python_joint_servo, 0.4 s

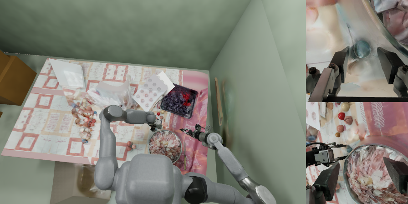R joints -103 10 51 119 137 -36 24, 369 -236 226, 33 54 -77, -17 -77 -61, 68. L joints -24 -79 102 -81 -55 25 25, 413 -11 24, -4 -20 -98, -98 20 0, 42. Camera 64 6 1435, 41 2 -91, 10 -100 2
right.servo_j([-1.798, 0.181, 0.888, 2.081, 2.389, -0.633, 0.423])
right.gripper.move(0.068)
left.servo_j([-0.424, -1.385, 1.788, -1.409, -0.966, 0.442, 0.432])
left.gripper.move(0.042)

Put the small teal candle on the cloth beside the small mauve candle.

left.servo_j([-0.403, -1.388, 1.780, -1.392, -0.945, 0.443, 0.432])
